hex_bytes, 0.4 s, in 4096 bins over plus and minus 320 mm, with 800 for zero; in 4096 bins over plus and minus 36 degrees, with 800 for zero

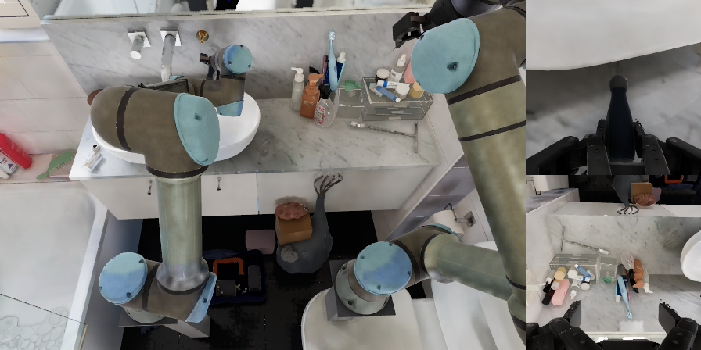R 318 429 584, -3 86 51, -100 -1 -5, 88. L -182 760 933, -36 61 70, -91 -41 -11, 33. Camera 959, -1 85 52, 100 1 0

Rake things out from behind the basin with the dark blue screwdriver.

8008008008008008000008147F3810800800800FF6
